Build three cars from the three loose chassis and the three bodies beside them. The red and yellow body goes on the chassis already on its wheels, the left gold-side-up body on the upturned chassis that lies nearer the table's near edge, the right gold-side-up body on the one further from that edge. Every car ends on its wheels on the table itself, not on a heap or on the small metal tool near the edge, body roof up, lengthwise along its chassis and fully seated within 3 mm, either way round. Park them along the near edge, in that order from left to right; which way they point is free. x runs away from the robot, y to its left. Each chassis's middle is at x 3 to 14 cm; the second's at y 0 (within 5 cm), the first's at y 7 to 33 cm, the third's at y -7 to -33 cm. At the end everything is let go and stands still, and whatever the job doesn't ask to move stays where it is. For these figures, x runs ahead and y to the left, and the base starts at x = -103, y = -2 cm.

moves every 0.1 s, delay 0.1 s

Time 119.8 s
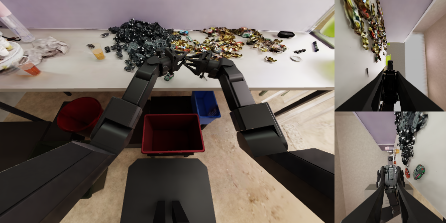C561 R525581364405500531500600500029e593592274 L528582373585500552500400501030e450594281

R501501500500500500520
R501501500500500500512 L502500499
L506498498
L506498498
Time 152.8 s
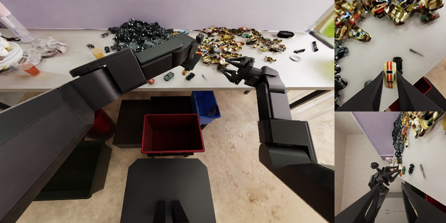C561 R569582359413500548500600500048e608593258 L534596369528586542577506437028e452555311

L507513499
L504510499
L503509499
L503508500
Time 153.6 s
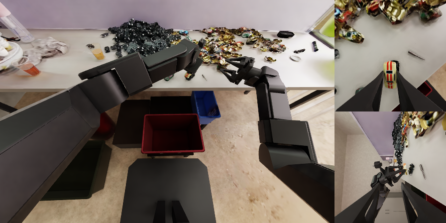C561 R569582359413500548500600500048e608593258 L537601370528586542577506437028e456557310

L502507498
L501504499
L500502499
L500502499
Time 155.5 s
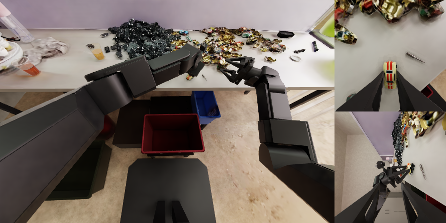C561 R569582359413500548500600500048e608593258 L540604369528586543577506436028e460558310

L498506498
L498506498
L498506498
L498506498
L498506499
L498505499
L498504499
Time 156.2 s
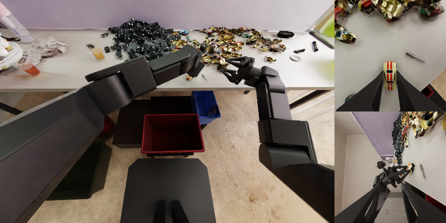C561 R569582359413500548500600500048e608593258 L540605369528586542577506436028e460558310

L498503500
L499503500
L498502500
L499502500
L499502500
L498502500
L499502500
L499502500
L499502500
hold
L499502500
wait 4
L499500500
L499499500
L500498499
L501497499
L502497499
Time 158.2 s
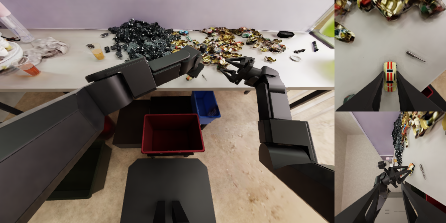C561 R569582359413500548500600500048e608593258 L540606369528586542577506437028e460559310

L502497499
L502498499
L502499499
L502499499
L502498499
L501499499
L502499499
L502499499
L502498499
L502499499
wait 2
L500500500500500499518
L500500500500501499518
L500499501500500500511
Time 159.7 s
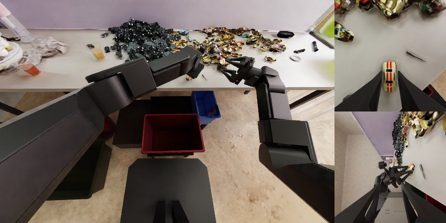C561 R569582359413500548500600500048e608593258 L540607368528587541577505436039e460559310

L499493505
L500492505
L500493504
L500494504
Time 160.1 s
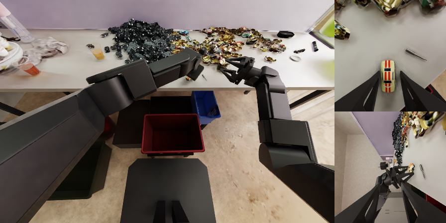C561 R569582359413500548500600500048e608593258 L540607368528587541577506436045e460559309

L500496503
L500498501
hold
hold
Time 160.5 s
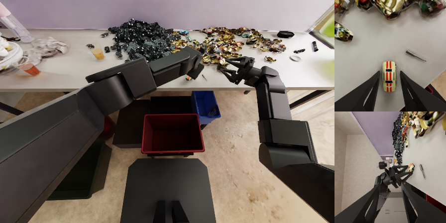C561 R569582359413500548500600500048e608593258 L540606368528587542577506436045e460559310

hold
L500500500499500499509
L499500501498499497509
L498501501498498496505
L497501501497498496500
L496504500497498498500
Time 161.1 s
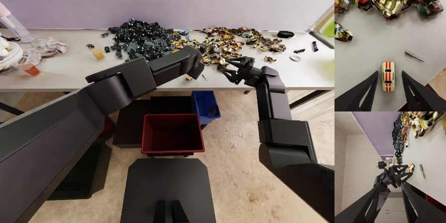C561 R569582359413500548500600500048e608593258 L541605368531586540577502437053e460559310

L494504501
L495505501
L495505501
L495505501
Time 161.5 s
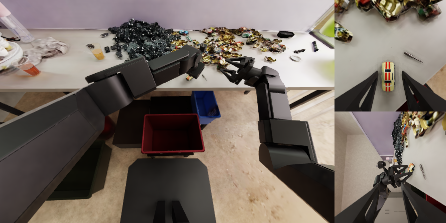C561 R569582359413500548500600500048e608593258 L541605368531586540578501437053e459559310

L495505501
L497505500
L499504499
L500503499
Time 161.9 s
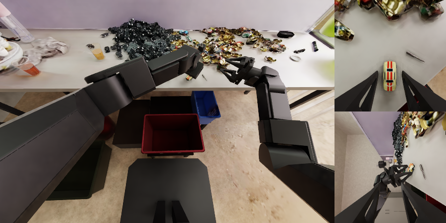C561 R569582359413500548500600500048e608593258 L540606368531587539578501438053e459559309

L500501499
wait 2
L500501500500500500495
L500501500500500500495
L500501500500500500493
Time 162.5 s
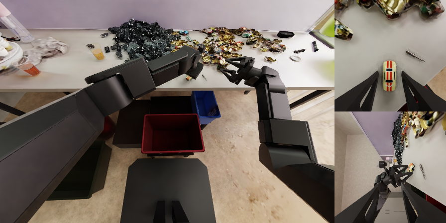C561 R569582359413500548500600500048e608593258 L540606368531587539578501438048e459559309

L500500500500500500493
L500500500500500500493
L500500500501500500493
L500501501500500500493
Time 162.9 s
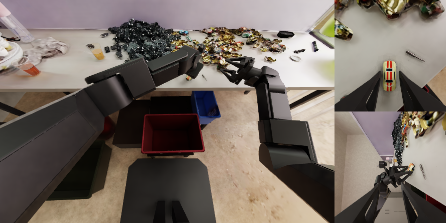C561 R569582359413500548500600500048e608593258 L540606368531587539578501438038e459559309

L500501500500500500493
L500500500500500500493
L501500500500501500493
L500501501500500500493
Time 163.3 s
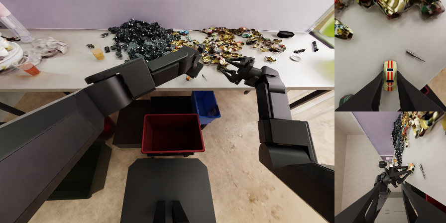C561 R569582359413500548500600500048e608593258 L540606368531587539578501437028e459559309

L500500501500500500493
L500500500500500500495
L500500500500500500495
L500498500500500500507
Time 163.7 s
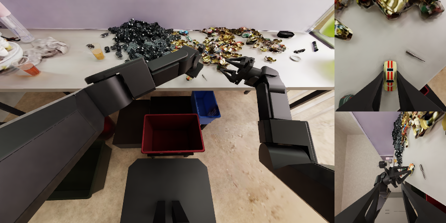C561 R569582359413500548500600500048e608593258 L540606368531587539578501437028e459559309

L500496500
L500494501
L500492500
L501487500
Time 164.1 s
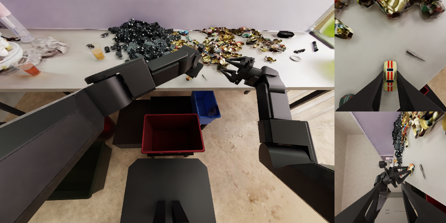C561 R569582359413500548500600500048e608593258 L539606368530587538579500438028e458559309

L501483501
L496478503
L491477503502502499500
L481478503502502499500
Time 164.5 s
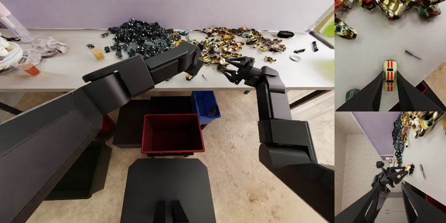C561 R569582359413500548500600500048e608593258 L538602368530587538578500438028e457558310

L478480503
L485484502502502499500
L491488501502503499500
L493492499501503499500
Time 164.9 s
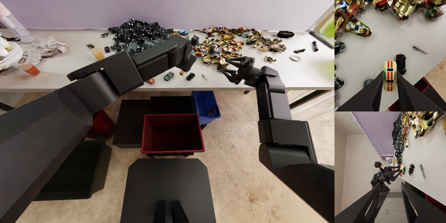C561 R569582359413500548500600500048e608593258 L530598369531587538577501436028e449556310

L498497500
L504501501
L510502499
L510503499
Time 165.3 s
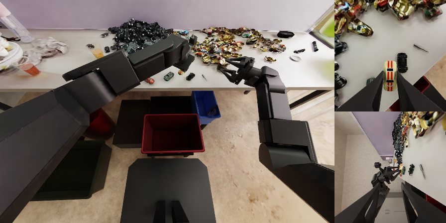C561 R569582359413500548500600500048e608593258 L528597369531587539577501436028e447556310

L512505499
L515505497
L518506495
L517506495
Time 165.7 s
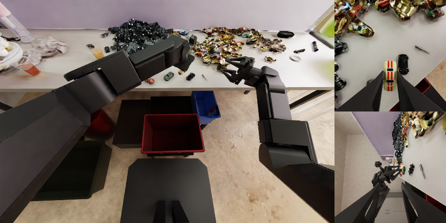C561 R569582359413500548500600500048e608593258 L529598370532586539578500437028e448557310

L513505495
L511504495
L510502496
L510502496
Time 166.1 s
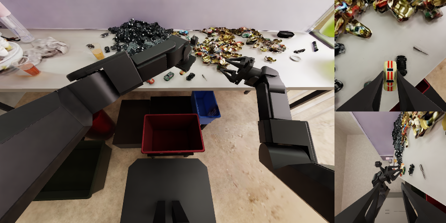C561 R569582359413500548500600500048e608593258 L530599370532586539578500437028e449557310

L510503496
L509502496
L504502498
L501502499
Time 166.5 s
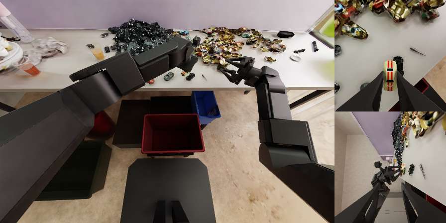C561 R569582359413500548500600500048e608593258 L533599369533586539577500436028e451557310

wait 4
L503503499
L506506498
L508508498
L508507498
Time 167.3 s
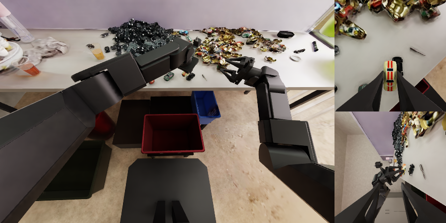C561 R569582359413500548500600500048e608593258 L534601369532586539577500436028e452558310

L506506499
L504504500
L504504500
L505505500
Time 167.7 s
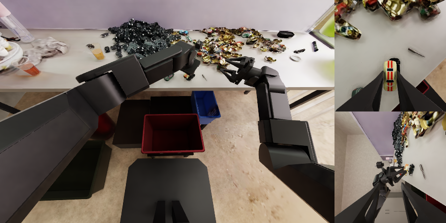C561 R569582359413500548500600500048e608593258 L536602369532586539577500436028e454558309

L507506499
L505505499
L502502499
hold
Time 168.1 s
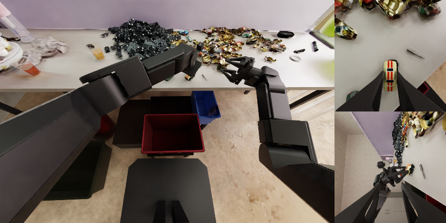C561 R569582359413500548500600500048e608593258 L538604368532586538577500436028e456559309

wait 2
L501501500
L502502501
L504503500
L504504500
L506504499
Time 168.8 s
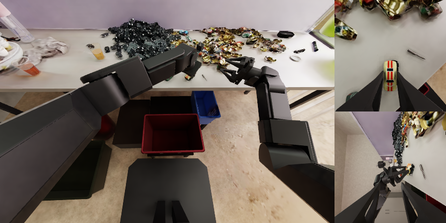C561 R569582359413500548500600500048e608593258 L538604369532586539577500436028e456559309

L505504499
L503503499
L502502499
hold
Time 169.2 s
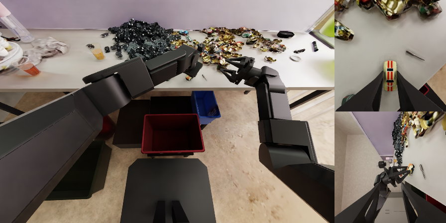C561 R569582359413500548500600500048e608593258 L539605368532586539577500436028e457559309

hold
L501500500500501500518
L501500500500501500518
L501500500500500500511
hold
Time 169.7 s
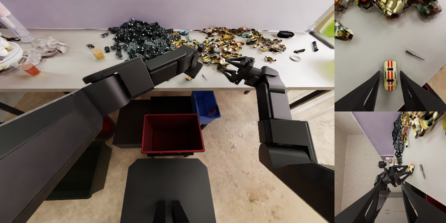C561 R569582359413500548500600500048e608593258 L539605368532586538576500435045e458559309

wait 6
L500498501
L500496500
L500490500
L500482500
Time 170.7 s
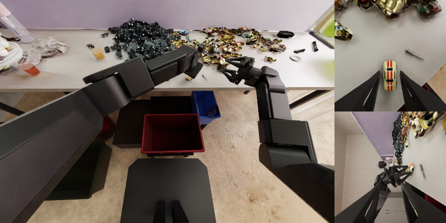C561 R569582359413500548500600500048e608593258 L539606368531587538577500436045e458559310

L498470499
L496462496
L489458489502501498500
L476458486
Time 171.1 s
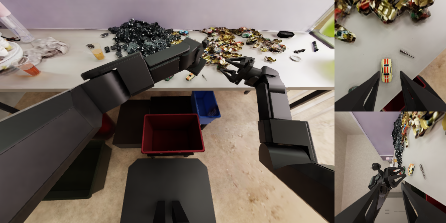C561 R569582359413500548500600500048e608593258 L540596364531588537576501435045e455556310

L468456482
L468454477502501498500
L481467485503502498500
L492481496503502498500e485491501
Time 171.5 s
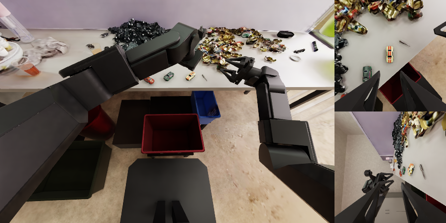C561 R569582359412500548500600500048e608593258 L530583356531588537576501435045e446554310

L496493500e493494501
L493494503
L492496503
L492497502
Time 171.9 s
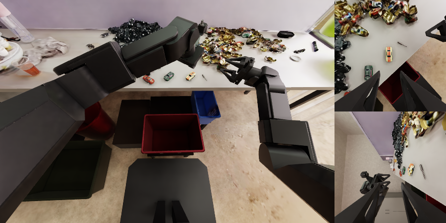C561 R569582359413500548500600500048e608593258 L530581356532587537576500435045e444552311

L494497502
L497498501
hold
hold
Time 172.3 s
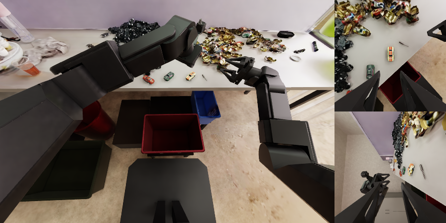C561 R569582359413500548500600500048e608593258 L529581357532587538576500435045e443552311

hold
hold
hold
hold
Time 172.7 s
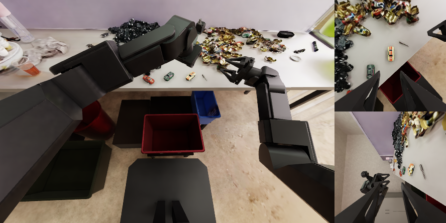C561 R569582359413500548500600500048e608593258 L529581357532587538576500435045e442552311

hold
hold
hold
hold
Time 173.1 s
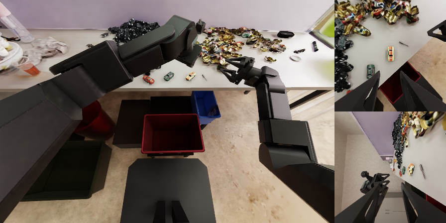C561 R569582359413500548500600500048e608593258 L529581357532587538576500435045e442552311

hold
hold
hold
hold
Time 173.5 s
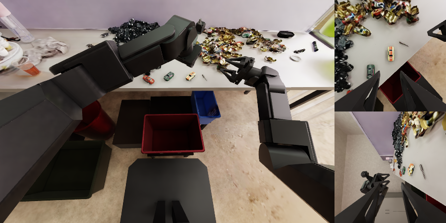C561 R569582359413500548500600500048e608593258 L529581357532587538576500435045e442552311

done
